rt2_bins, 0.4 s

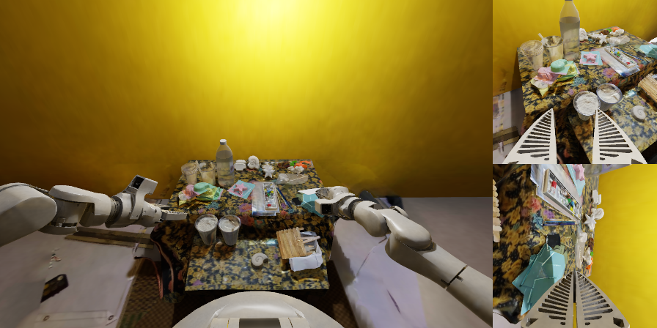R 669 -275 99, 87 13 -48, 47 7 88, 0. L 534 282 134, 63 -31 -71, -44 -90 0, 71. Base. Camera 37 24 656, 84 0 -54, 0 -100 -1

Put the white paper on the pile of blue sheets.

0 129 112 117 128 128 128 254 128 128 128 128 128 128 101 128 128 128
